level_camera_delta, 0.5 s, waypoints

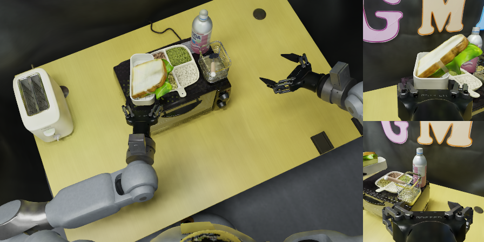R 266 909 471, -64 50 58, 67 -1 74, 101. L -118 963 410, -3 29 96, 100 0 3, 74. Camera 1249, 0 95 31, 100 0 0

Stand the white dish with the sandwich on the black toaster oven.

R501501499500500500501 L478536520499472500459
